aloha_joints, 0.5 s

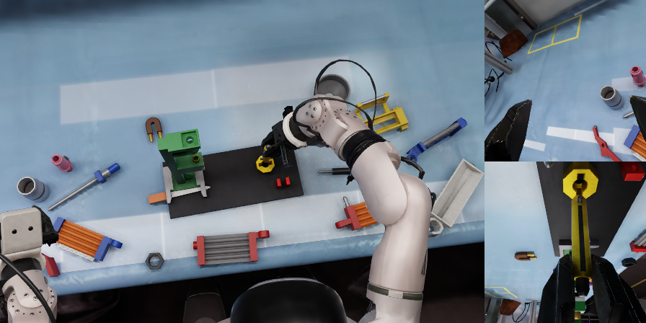R joints -107 -35 127 39 -100 1 -59, 345 -34 113, -4 49 -87, -100 -7 0, 14. L joints 21 69 66 -38 -68 78 16, 235 381 246, 77 46 -44, 21 -84 -51, 82. Camera 86 37 952, 28 -3 -96, -10 -100 0
[0.359, 1.202, 1.149, -0.669, -1.194, 1.362, 0.281, 0.99, -1.861, -0.609, 2.209, 0.672, -1.738, 0.018, -1.029, 0.16]

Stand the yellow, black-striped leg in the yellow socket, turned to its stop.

[0.359, 1.202, 1.149, -0.669, -1.194, 1.362, 0.281, 0.99, -1.810, -0.589, 2.207, 0.696, -1.738, 0.045, -1.000, 0.00]
